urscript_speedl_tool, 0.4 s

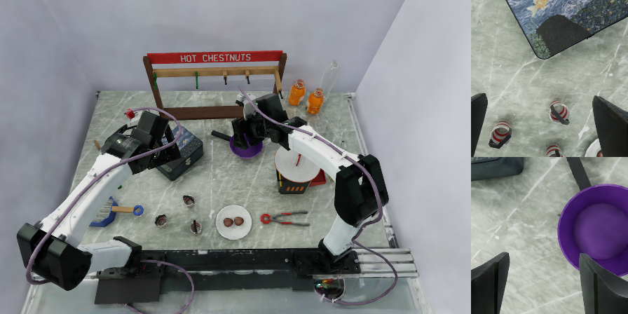R 45 789 555, -59 66 47, 71 15 69, 56. L -210 746 444, -12 80 59, 93 -13 35, 89. Camera 953, 3 85 52, 100 -3 0

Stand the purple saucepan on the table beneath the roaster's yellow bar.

speedl(in_tool([-0.010, 0.043, 0.120, 0.16, -0.21, -0.36]), a=5) # right
rq_move(94) # right
speedl(in_tool([-0.030, -0.074, 0.026, 0.26, -0.07, -0.36]), a=5) # left
rq_move(0) # left
